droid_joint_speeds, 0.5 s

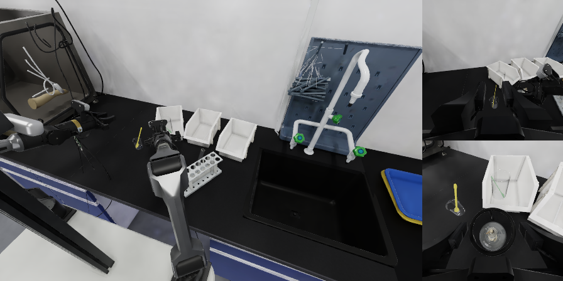R joints 37 118 -85 0 15 2, 447 38 107, 60 45 -66, 59 -81 -1, 98. L joints -11 65 -38 1 -7 -2, 358 225 265, 95 -18 -25, -19 -98 -1, 29. Camera -136 -410 746, 70 23 -68, 32 -95 0

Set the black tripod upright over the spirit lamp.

[-0.01, -0.37, 0.16, 0.01, 0.21, -0.01, 0.00, 0.00, 0.00, 0.00, -0.03, 0.00, 0.04, 0.70]
